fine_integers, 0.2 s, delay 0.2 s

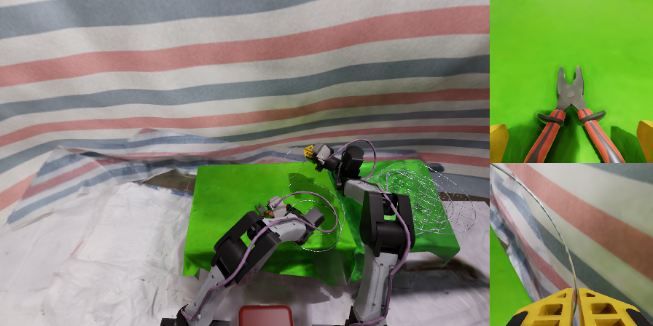R 588 -155 185, 67 75 -2, 62 -54 57, 3. L 377 -7 31, 70 47 -54, 57 -82 2, 94. Camera -54 67 790, 68 3 -73, 4 -100 -1
58766,-15509,18487,-16010,-14184,-20726,304,37688,-707,3105,-24186,-7764,-13366,9440

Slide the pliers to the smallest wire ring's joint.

58769,-15483,19100,-15918,-14239,-20848,0,37766,-342,3107,-23680,-7548,-13615,9440
